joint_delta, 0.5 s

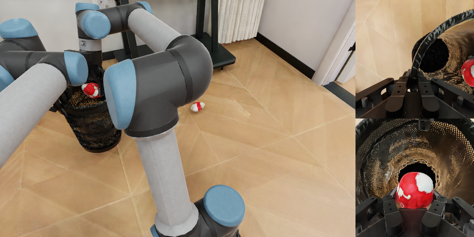R joints -173 -68 71 -78 -76 -133, 558 39 299, -28 21 -94, 66 75 -3, 54. L joints -204 -96 104 -101 -92 -64, 469 146 318, 4 -5 -100, 63 -77 7, 9. Camera -202 5 852, 65 -27 -71, -38 -92 0

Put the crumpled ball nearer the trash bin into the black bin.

R533499667324509532461 L500500500500500500491
